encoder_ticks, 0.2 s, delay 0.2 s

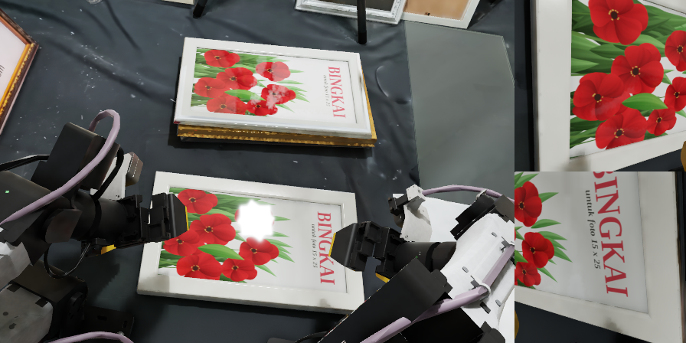R joints -43 67 40 -75 -32 -42, 147 -215 97, 24 51 -83, 0 -85 -52, 94. L joints -16 35 26 -54 21 -35, 139 101 90, 32 -45 -84, 16 -84 51, 94. Camera -116 -25 730, 52 -2 -86, 14 -98 11
1559,2805,2501,1197,1681,1570,94,1871,2450,2347,1431,2282,1652,94

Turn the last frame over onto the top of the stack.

1491,2840,2382,1296,1705,1509,94,1768,2355,2207,1510,2244,1520,94
